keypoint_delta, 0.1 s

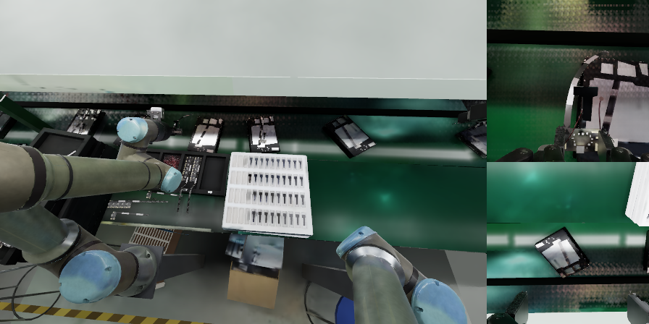R 494 343 257, 3 89 46, -100 -1 8, 88. L -342 705 503, 4 83 56, 100 0 -7, 33. Camera 886, -4 90 44, 100 4 0

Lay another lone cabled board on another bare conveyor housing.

L554545530489492513510503495
